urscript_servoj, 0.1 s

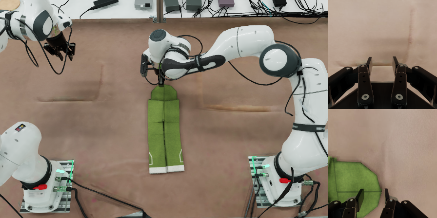R joints 12 60 51 -83 -52 116 -13, 476 -2 45, 1 -2 -100, 100 -6 1, 42. L joints 57 0 -64 -129 -1 127 -6, 514 453 211, -1 0 -100, -3 -100 0, 42. Camera -233 20 1125, 45 -2 -89, -3 -100 1
servoj([0.2028, 1.0426, 0.8893, -1.4411, -0.9061, 2.0177, -0.2273]) # right
rq_move(133) # right
servoj([0.9987, -0.0041, -1.1202, -2.2456, -0.0092, 2.2240, -0.1096]) # left
rq_move(134) # left

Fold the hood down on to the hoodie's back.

servoj([0.1796, 1.0489, 0.9013, -1.4545, -0.9036, 2.0371, -0.2882]) # right
rq_move(132) # right
rq_move(133) # left
